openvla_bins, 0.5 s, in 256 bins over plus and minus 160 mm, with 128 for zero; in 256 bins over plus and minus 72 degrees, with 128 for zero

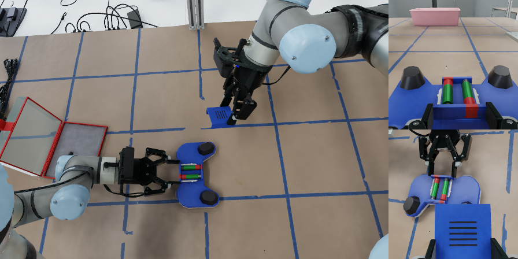R 88 -41 708, -31 69 66, -19 -72 66, 61. L -50 128 796, 97 7 24, 4 91 -42, 62. Camera 823, -6 -41 -91

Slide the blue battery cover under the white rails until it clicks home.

123 177 161 142 138 128 61 128 128 128 128 128 128 64
